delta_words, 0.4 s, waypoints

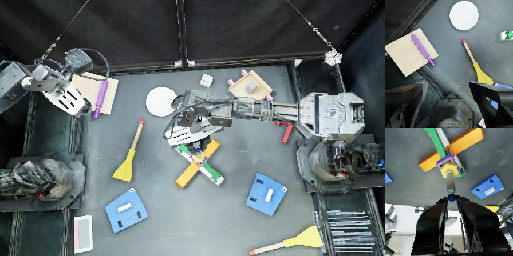R 9 782 193, 9 96 -25, 94 0 34, 12. L -323 704 314, 15 97 18, 74 1 -67, 66. Camera 981, -1 95 32, 100 1 0

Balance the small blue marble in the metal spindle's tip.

R down 5 away 1 tipaway 0 close 12 L right 0 close 1
